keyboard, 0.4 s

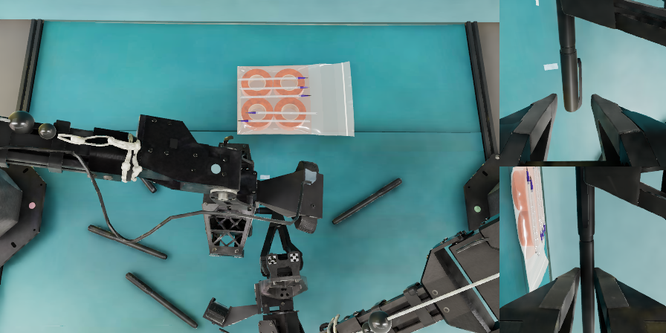R 39 698 136, -10 -1 99, -1 -100 -1, 9. L -27 687 146, 1 100 1, -6 1 -100, 24. Camera 801, 0 95 30, 100 0 0

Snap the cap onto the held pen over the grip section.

R> d64 r13 w51 k10 e7 j4 x9 L> a90 r12 w3 j3 z2
